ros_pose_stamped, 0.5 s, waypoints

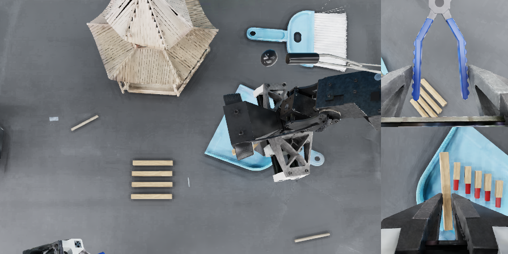R 6 -115 80, -7 33 -94, 98 20 -1, 7. L -212 140 142, -1 -69 -73, -45 66 -61, 52. Camera -171 -8 809, 27 1 -96, 2 -100 -1
right_pose: {position: {x: 0.0063, y: -0.1150, z: 0.0796}, orientation: {x: -0.625, y: -0.762, z: -0.107, w: 0.134}}
right_gripper: {position: 0.0069}
left_pose: {position: {x: -0.2122, y: 0.1399, z: 0.1418}, orientation: {x: 0.211, y: -0.905, z: 0.357, w: 0.090}}
left_gripper: {position: 0.0520}

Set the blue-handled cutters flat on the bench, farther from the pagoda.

right_pose: {position: {x: -0.0751, y: 0.0285, z: 0.0716}, orientation: {x: -0.665, y: -0.721, z: -0.134, w: 0.139}}
right_gripper: {position: 0.0000}
left_pose: {position: {x: -0.2281, y: 0.1516, z: 0.0881}, orientation: {x: 0.514, y: -0.828, z: 0.172, w: 0.144}}
left_gripper: {position: 0.0489}
